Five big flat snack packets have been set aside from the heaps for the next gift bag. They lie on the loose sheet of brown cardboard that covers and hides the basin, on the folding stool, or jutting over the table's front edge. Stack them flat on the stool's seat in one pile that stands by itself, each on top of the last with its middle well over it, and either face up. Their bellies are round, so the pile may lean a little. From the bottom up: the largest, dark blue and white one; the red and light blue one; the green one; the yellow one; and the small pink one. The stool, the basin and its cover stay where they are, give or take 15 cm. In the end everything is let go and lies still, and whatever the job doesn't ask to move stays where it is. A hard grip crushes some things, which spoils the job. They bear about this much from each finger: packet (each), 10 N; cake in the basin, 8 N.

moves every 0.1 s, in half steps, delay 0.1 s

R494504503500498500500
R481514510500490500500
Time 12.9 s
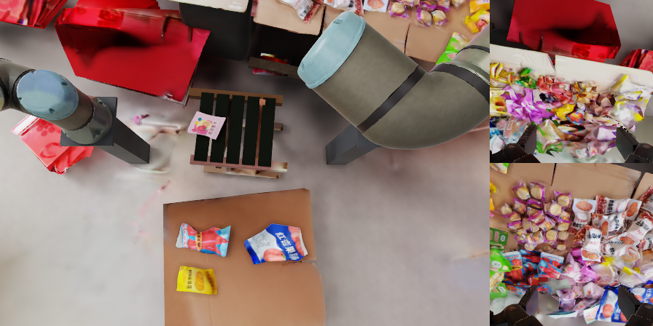C579 R621634422497588548400498498088 L365628424503586551400502502087

R458530518500480500500
R432546527498468500500
R406562529498456498500
R382576528498446498500
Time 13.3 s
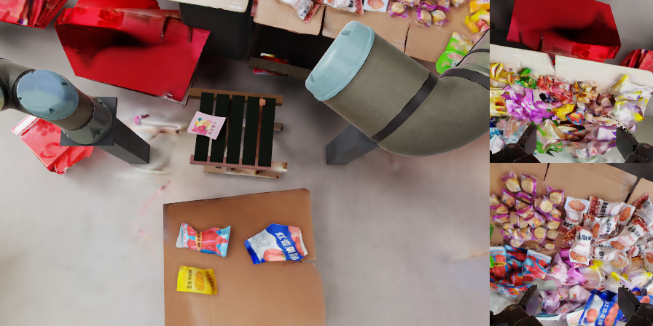C579 R612639425491588546401498484088 L365628424503586551400502502087

R357590520500440498500
R334600508498434500500
R316610488498428498500
R303618461498422498500
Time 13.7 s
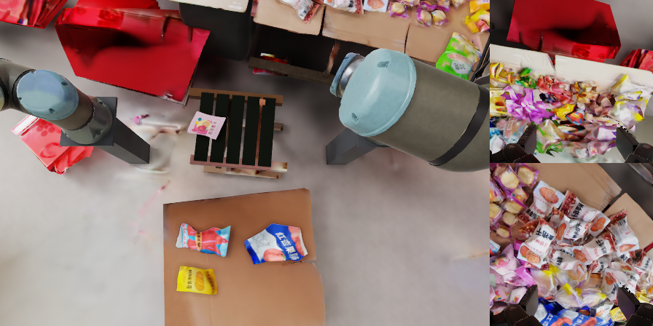C579 R581659428473589537418499442088 L365628424503586551400502502087

R294622432500420498500
R295624402500418500500
R303624373500416500500
R318622343500416500500
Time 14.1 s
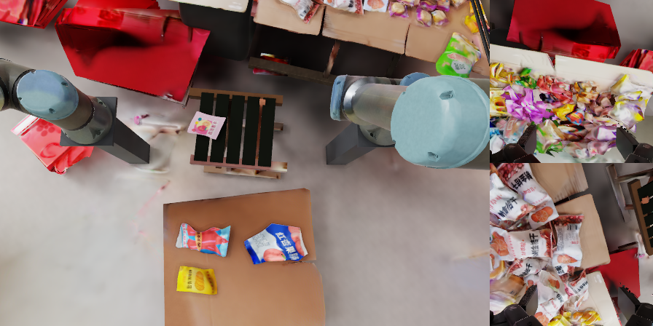C579 R544681412459589518458499409088 L365628424503586551400502502087

R338618321500418502500
R366610304500422502500
R396602297500424502500
R424592297502430500500
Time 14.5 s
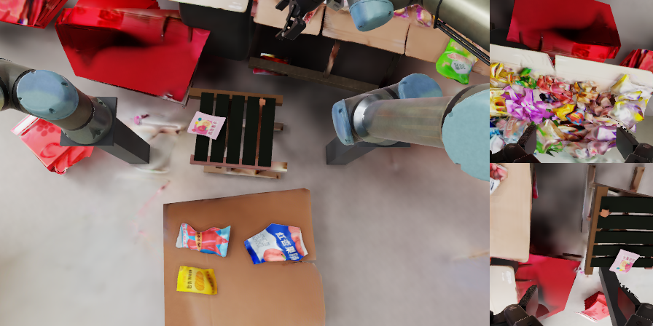C579 R517702377454589496508499400088 L365628424503586551400502502087

R449584306500436502500
R470572322500442502500
R489558346500450502500
R500544373500460502500
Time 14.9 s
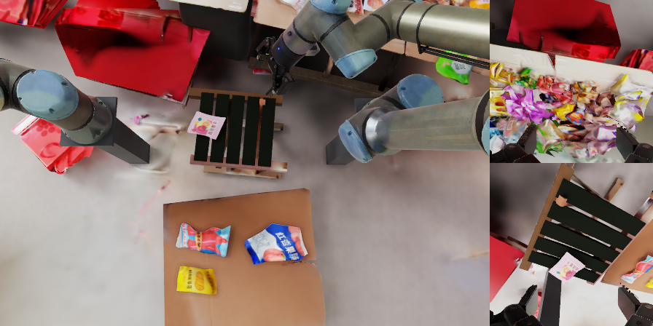C579 R511716344459589479545500411088 L365628424503586551400502502087

R505532407500472500500
R504520443500482500500
R502510476500492500500
R501504494
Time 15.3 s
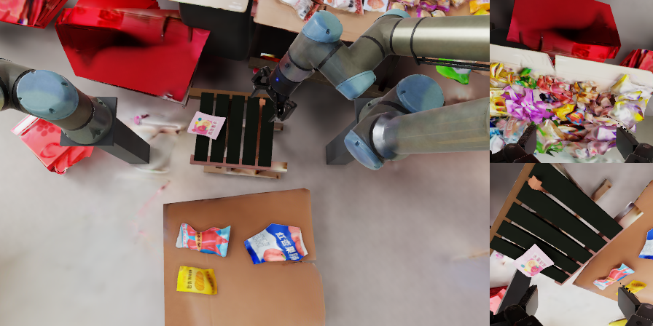C579 R511720331462589474556500417088 L365628424503586551400502502087

hold
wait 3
R498500498
R493502491500496498500
R484508477502490496500
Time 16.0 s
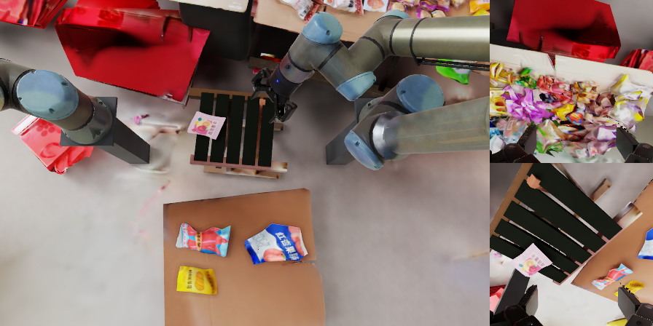C579 R511721330462588473557500418088 L365628424503586551400502502087

R474514464501484492500
R465520451503480490500
R458528438503478488500
R454540420505474487500
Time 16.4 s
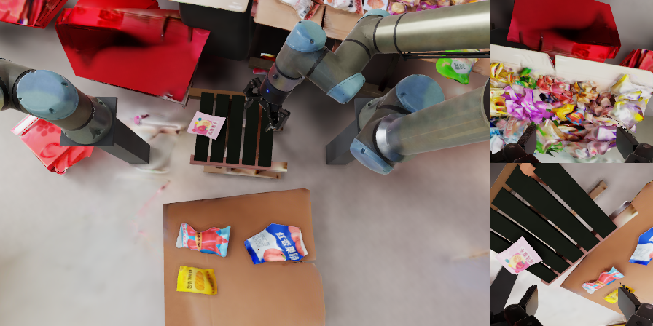C579 R506724322471591470566497425088 L365628424503586551400502502087

R452552402507472485500
R452564382509468485500
R454576364511466485500
R465590345513464487500
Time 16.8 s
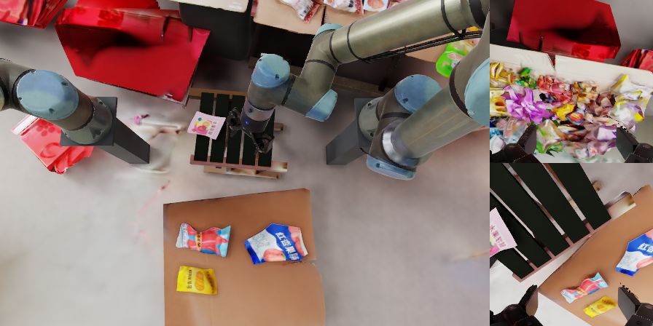C579 R497735302485594471579493439088 L365628424503586551400502502087

R477604329515464488500
R496618316517462490500
R517628305517462492500
R541636301518462494500
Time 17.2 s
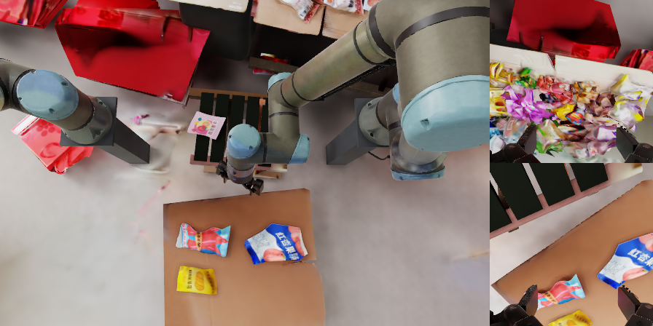C579 R496756269498598478591493459088 L365628424503586551400502502087

R565642305518464496500
R586646315518466498500
R604644331516468500500
R616640350514470503500
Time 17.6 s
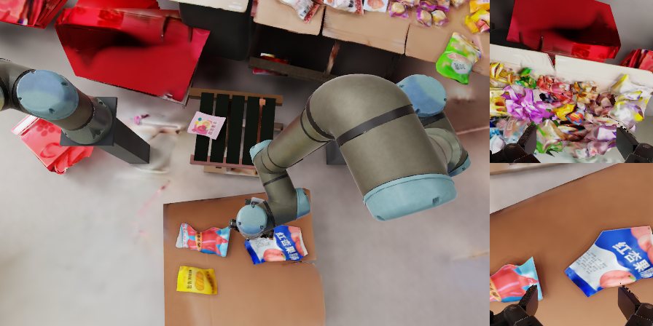C579 R507779238503599488597495477088 L365628424503586551400502502087

R622630371512472503500
R618618394513474505500
R609604419511478505500
R594586438509482505500
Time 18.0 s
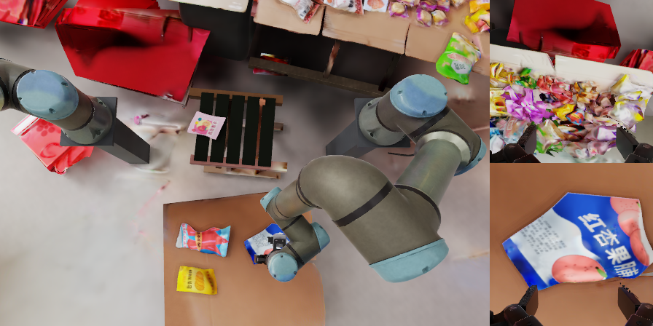C579 R532804213501600498600499497088 L365628424503586551400502502087

R572564459504488504500
R544538476502492502500
R517518490
R504504498
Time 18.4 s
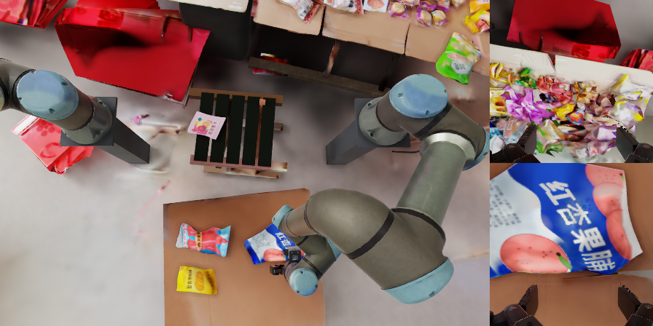C579 R541812208500600500600500502088 L365628424503586551400502502087

hold
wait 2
R495510492500502500493
R488518485500504500493
R491516487500504500493
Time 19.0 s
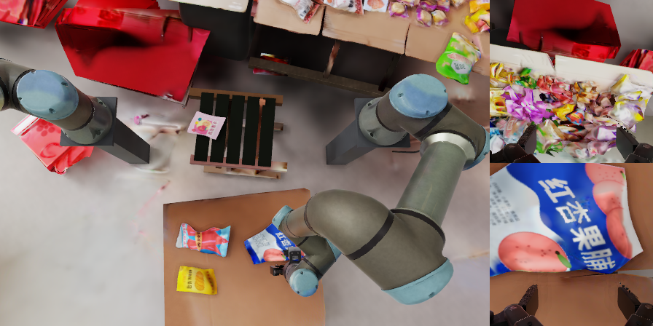C579 R540814207500600500600500501081 L365628424503586551400502502087

R495518494
R500524500
R500526500
R500520500
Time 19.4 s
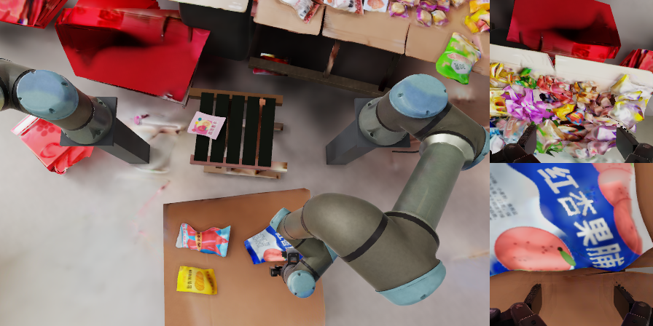C579 R540818206500600500600500501080 L365628424503586551400502502087

R500514500
R498512502
R499506510
R498504516
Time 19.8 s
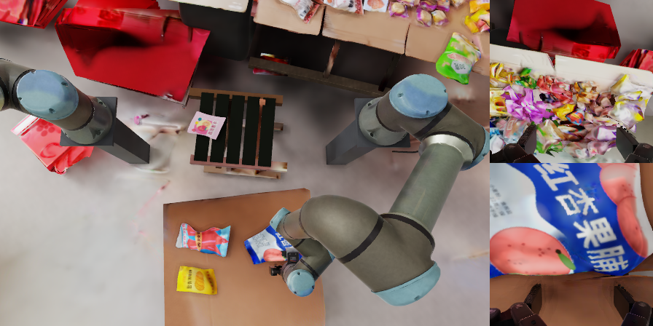C579 R540819207500600500600500501080 L365628424503586551400502502087

R500502520
R500500516
R489500513500514500500
R475500509500528500500
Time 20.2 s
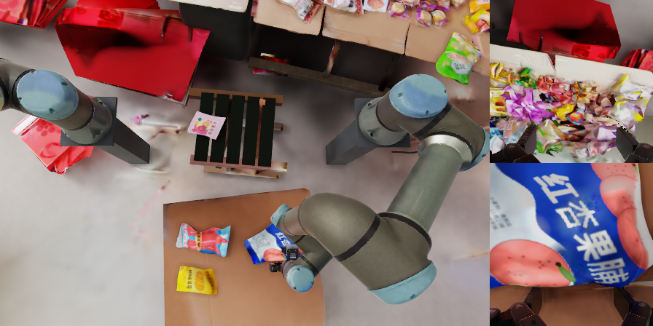C579 R540820210500600500600500499080 L365628424503586551400502502087

R474500505500528500500
R475500507500528500500
R475500511500532500500
R475500509500530500500
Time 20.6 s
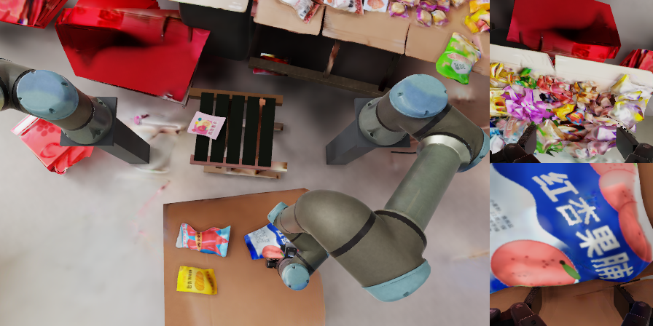C579 R535820211500600500598500479080 L365628424503586551400502502087

R477500510500530500500
R475500513500532500500
R477500512500530500500
R479500514500528500500
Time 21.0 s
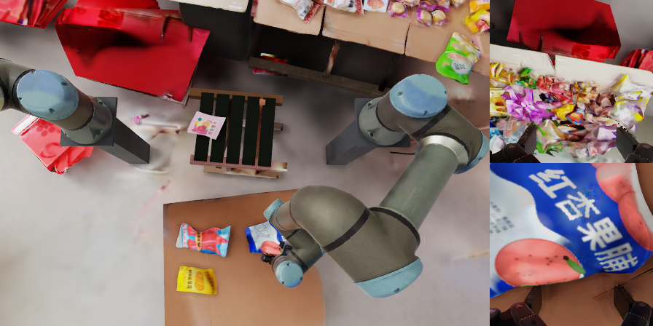C579 R531820213500600500592500461080 L365628424503586551400502502087

R477500516500532500500
R479500516500528500500
R481500516500528500500
R482500518500528500500
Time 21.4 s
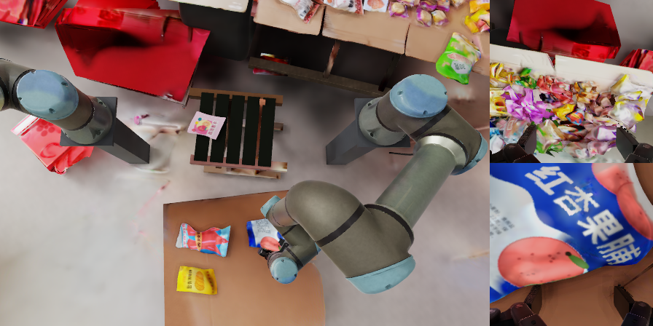C579 R528820216500600500584500446080 L365628424503586551400502502087

R482500518500530500500
R484500518500526500500
R487500515500524500500
R488500517500524500500
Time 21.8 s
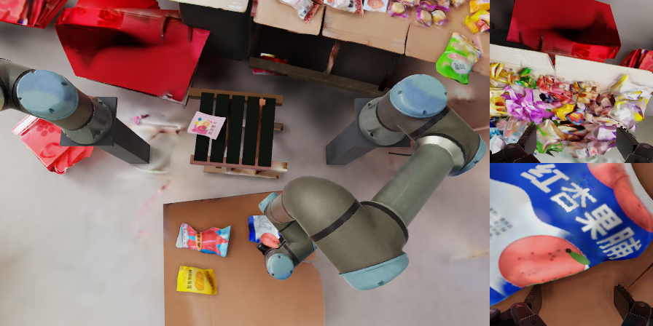C579 R525820219500600500573500432080 L365628424503586551400502502087

R489500513500522500500
R489500513500520500500
R491498513500518500500
R493498513500516500500
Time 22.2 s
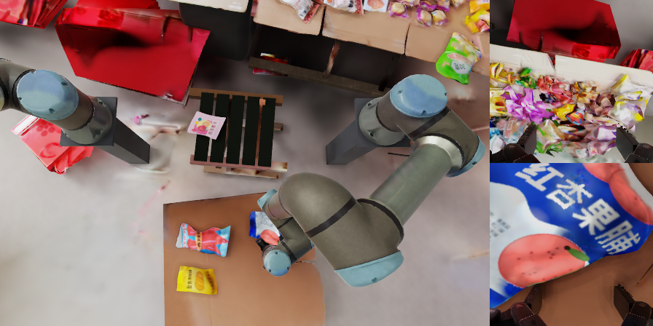C579 R523820222501600500564500423080 L365628424503586551400502502087

R493498511500514500500
R493498509500512502500
R493498509500512502500
R495498507500510500500
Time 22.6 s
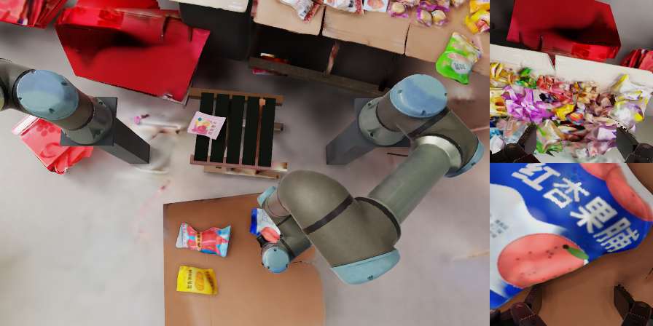C579 R523820224500600500557500418080 L365628424503586551400502502087

R495498507500508500500
R497498506500508500500
R494498505500508502500
R494498505500508500500
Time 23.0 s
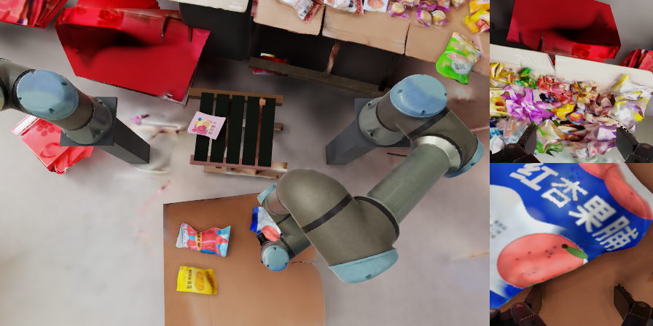C579 R522820225500600500553500415080 L365628424503586551400502502087

R494498505500508500500
R497498506500508500500
R496498504500506500500
R496498504500506500500
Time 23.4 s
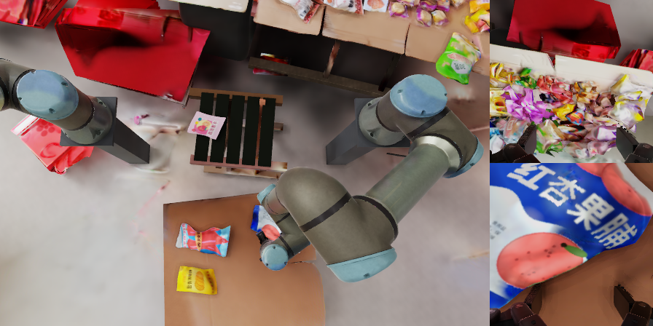C579 R522820226500600501549500413080 L365628424503586551400502502087

R494498505498506500500
R494498505498508500500
R494498505500508500500
R496498504500508500500
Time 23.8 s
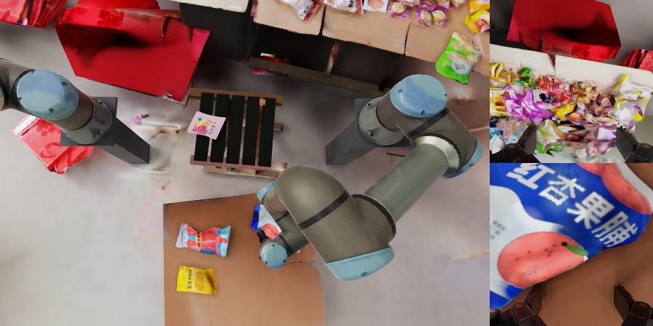C579 R521820227501600500545500411080 L365628424503586551400502502087

R496498504500506502500
R496496500
hold
hold
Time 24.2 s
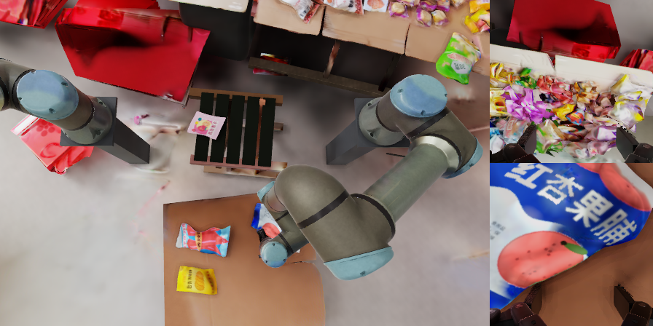C579 R521820227500600500543500410080 L365628424503586551400502502087

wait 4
R491500507500484500500
R483500514500468500500
R480500522500456500500
R484502524500456500500
